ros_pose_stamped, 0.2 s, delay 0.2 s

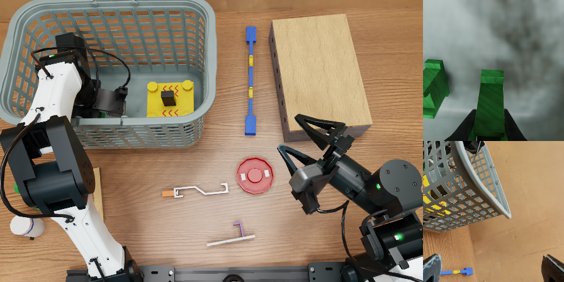R 245 -91 291, 68 73 -6, 37 -26 89, 76. L 409 370 67, 6 20 -98, -100 1 -6, 16. Camera 21 35 895, 34 3 -94, -2 -100 -4
right_pose: {position: {x: 0.2449, y: -0.0911, z: 0.2908}, orientation: {x: 0.416, y: 0.599, z: 0.678, w: 0.098}}
right_gripper: {position: 0.0759}
left_pose: {position: {x: 0.4092, y: 0.3705, z: 0.0665}, orientation: {x: -0.701, y: 0.706, z: 0.050, w: 0.091}}
left_gripper: {position: 0.0161}

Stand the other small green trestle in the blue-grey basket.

right_pose: {position: {x: 0.2451, y: -0.0912, z: 0.2909}, orientation: {x: 0.416, y: 0.598, z: 0.678, w: 0.098}}
right_gripper: {position: 0.0765}
left_pose: {position: {x: 0.3948, y: 0.3816, z: 0.0354}, orientation: {x: -0.694, y: 0.710, z: 0.082, w: 0.092}}
left_gripper: {position: 0.0000}
